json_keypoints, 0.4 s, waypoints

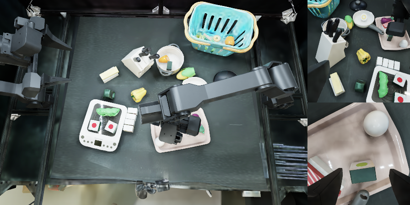R -109 -37 78, -15 3 -99, 27 96 -1, 52. L 17 245 315, 7 -76 -64, -100 -9 0, 86. Camera -212 20 767, 27 0 -96, 0 -100 0
{"right": {"points": [-91.8, -40.6, 197.0, -119.2, -71.7, 78.8, -99.5, -2.8, 77.9]}, "left": {"points": [8.4, 336.9, 392.0, -36.1, 240.5, 315.0, 69.5, 249.9, 315.1]}}

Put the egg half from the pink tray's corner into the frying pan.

{"right": {"points": [-131.6, -28.1, 205.5, -170.0, -39.7, 87.0, -113.9, 4.3, 85.9]}, "left": {"points": [8.4, 336.9, 392.2, -36.1, 240.5, 315.2, 69.5, 249.9, 315.4]}}
